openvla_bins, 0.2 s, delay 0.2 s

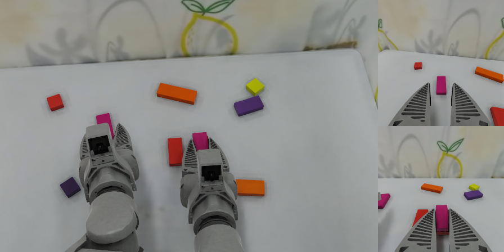R 26 41 937, -7 -51 86, 100 -7 4, 29. L -171 16 926, -21 -42 88, 97 -22 12, 52. Camera 880, 0 -48 -88

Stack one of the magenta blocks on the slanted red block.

128 128 130 128 128 127 39 127 126 137 128 128 128 114
